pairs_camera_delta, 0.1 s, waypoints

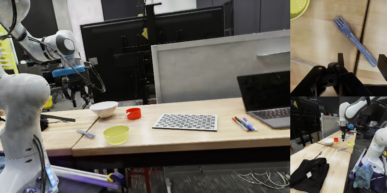R -312 38 931, 19 98 10, -98 19 0, 56. Camera 375, -11 -97 -23

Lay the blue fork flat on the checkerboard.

position x=+6 y=+13 z=+1 rotation rx=+1.1 ry=-14.6 rz=-1.7 grip=-12
